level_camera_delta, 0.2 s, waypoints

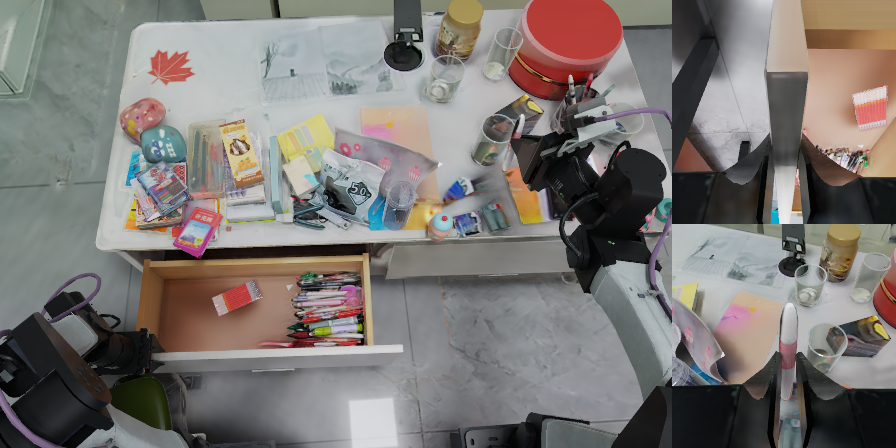R 294 652 416, -37 15 92, 93 1 38, 12. L -352 967 122, 0 100 1, -3 -1 100, 17. Camera 1362, 0 92 39, 100 0 0

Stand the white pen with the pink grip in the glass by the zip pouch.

R500500503500500500488 L501500494498500499483
